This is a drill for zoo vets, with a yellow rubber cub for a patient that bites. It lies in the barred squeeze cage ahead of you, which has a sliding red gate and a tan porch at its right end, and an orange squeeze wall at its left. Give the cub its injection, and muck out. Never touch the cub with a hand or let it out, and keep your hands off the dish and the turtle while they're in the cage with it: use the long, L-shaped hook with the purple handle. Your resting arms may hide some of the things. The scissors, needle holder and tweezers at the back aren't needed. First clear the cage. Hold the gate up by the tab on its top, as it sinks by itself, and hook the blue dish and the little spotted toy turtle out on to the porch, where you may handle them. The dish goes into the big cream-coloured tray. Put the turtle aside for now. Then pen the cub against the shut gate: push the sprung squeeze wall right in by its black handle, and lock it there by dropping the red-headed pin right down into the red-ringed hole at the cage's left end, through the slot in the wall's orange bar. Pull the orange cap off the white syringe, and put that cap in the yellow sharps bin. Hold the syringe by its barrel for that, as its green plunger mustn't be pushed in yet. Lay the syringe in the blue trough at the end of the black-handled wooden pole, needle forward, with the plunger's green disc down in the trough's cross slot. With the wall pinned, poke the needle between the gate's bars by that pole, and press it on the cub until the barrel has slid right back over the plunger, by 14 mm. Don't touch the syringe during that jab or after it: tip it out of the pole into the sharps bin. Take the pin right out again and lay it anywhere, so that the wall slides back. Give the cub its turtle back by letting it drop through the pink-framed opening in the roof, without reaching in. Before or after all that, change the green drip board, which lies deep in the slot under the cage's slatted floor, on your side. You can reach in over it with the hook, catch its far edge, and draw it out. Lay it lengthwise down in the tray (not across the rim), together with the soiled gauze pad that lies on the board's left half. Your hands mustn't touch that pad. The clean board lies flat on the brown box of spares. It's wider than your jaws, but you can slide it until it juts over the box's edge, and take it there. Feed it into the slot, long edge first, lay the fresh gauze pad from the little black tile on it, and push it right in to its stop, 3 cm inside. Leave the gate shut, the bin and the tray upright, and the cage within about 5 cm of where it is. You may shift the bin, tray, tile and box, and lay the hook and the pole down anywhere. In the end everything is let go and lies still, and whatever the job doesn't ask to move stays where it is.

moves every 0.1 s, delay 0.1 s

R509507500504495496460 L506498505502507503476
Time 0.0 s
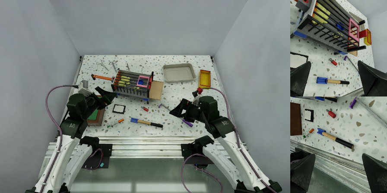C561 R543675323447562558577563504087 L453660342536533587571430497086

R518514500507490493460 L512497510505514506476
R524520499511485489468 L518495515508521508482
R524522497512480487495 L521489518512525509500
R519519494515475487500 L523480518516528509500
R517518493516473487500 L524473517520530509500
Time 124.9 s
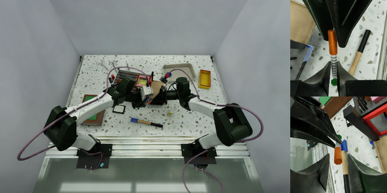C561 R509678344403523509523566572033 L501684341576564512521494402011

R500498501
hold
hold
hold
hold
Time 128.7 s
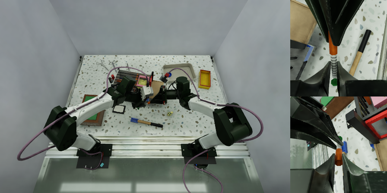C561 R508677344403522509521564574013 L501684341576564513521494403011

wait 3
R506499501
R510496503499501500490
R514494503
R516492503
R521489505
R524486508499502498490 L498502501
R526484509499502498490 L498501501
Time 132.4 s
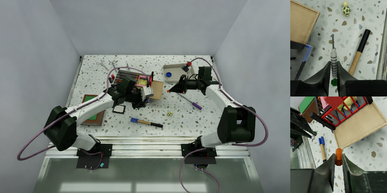C561 R539671362410532528542556571013 L501684340576564512521494402011

R527516517498507493490
R526517516498506492490 L495497502498495502490
R526517516498506492490 L489494503496490504490
R533517522498508490490 L483492505495486506490
R528516517498507493490 L486492505496488505490
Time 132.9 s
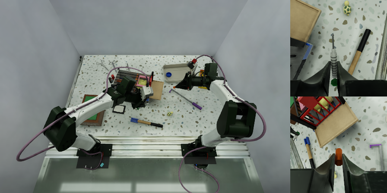C561 R550674370417540538555549568013 L500684340574566514525492403011

R528516516497506492490 L486490506496487506490
R528517517498506492490 L486489505495486506490
R534517522498507491490 L483488505494484507490
R527516516498506493490 L486489504496487505490
R527517516497506493490 L485490505495486506490
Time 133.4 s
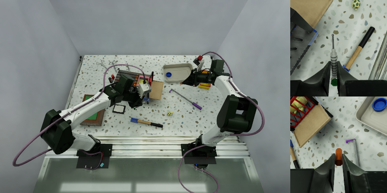C561 R563676379426548548567541562013 L494682341567571521540489409011

R528517517498507492490 L484491504495485506490
R534516522498508491490 L482489505494483507491
R528515517498507493490 L486491505496487506490
R529516517498507493490 L485490504495486506490
R530516518498507492490 L484490504495485507490
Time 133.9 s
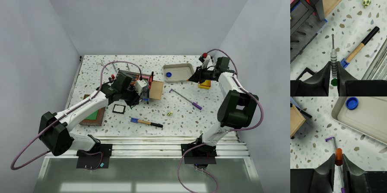C561 R574679387436554555576533556013 L489679342559576527554488417011

R535517523499508491490 L481489504494483508490
R528515518499506493490 L484491504496487506490
R529516517499506493490 L483492503495486506490
R531516520499507492490 L482494502494485507490
R537515526500508490490 L481490503494483508490
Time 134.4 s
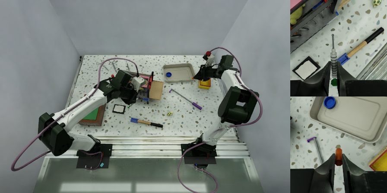C561 R585681393446559560583525550013 L484677343549581531567487427011

R529514520500507492490 L486491504496487506490
R530516520500507492490 L484493503495486507490
R532515522501507492490 L481496502494485508490
R538514529502508490490 L479495503493483509490
R532513523502507492490 L484496504495486508490
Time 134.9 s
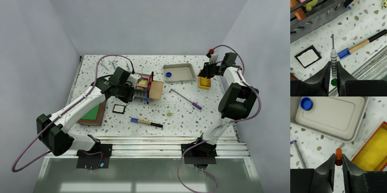C561 R598684402459564566590515541013 L479672344539585535579488440011

R532514522501508492490 L483499503494486509490
R533514523502508491490 L481500502493485509490
R538514529503508490490 L479498502492483510490
R531514523502507492490 L483498503494486508490
R524522516501506494490 L481498502493485509490
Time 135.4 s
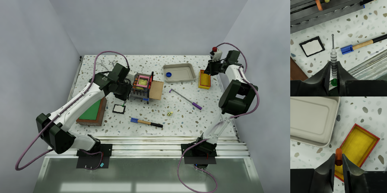C561 R609687409471566570594505534013 L474670344529589535588490453011

R515526511501504496490 L481498500492485509490
R511528511501503496490 L480497501492484509490
R508528509501502497490 L483499501494487508490
R506531504 L484500499494489508490
R502531501 L485501499494490508490
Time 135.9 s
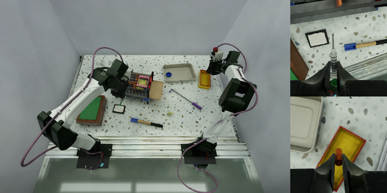C561 R614690413478565572595499530013 L469667345518592534594493468011

R501532499 L486500501495490508491
R500532499 L487500502495491507490
R500531498 L488500501495491507490
R500531498 L488500501495492507490
R499530497 L488500501496492507490
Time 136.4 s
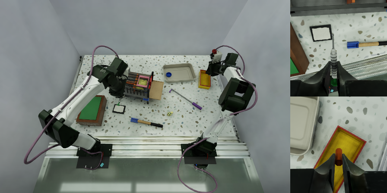C561 R615695414478565573595498530013 L466666345511594531597496478011

R499528497 L490501500496494506490
R499526497497501501490 L491502500497495506490
R499523497497500501490 L493502501497497505491
R499522497497500501490 L495502501498498505490
R499521497 L495502502498498504491
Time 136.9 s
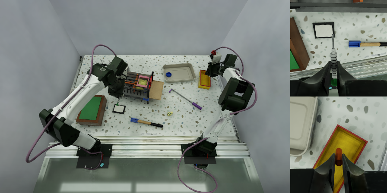C561 R615697414479565573595498530013 L465666344508595530598498482011

R499520497 L496502502498498504490
R498518497 L497502502498499503490
R498513496 L497502501499499503490
R499506498 L498501500
L498500499
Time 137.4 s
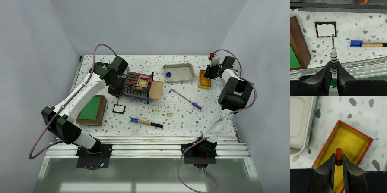C561 R615702413478567571595500530013 L464666345504596529599501483011

R500497502
R500497501
R500498500
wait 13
R500499500500500500516
R500498500500500500516
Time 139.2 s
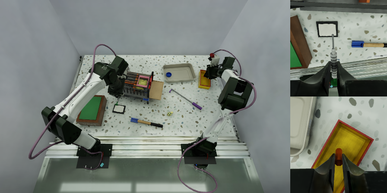C561 R615702413478567571595500530013 L463666345503596529599502484011

R500499500500501500515
hold
hold
hold
hold
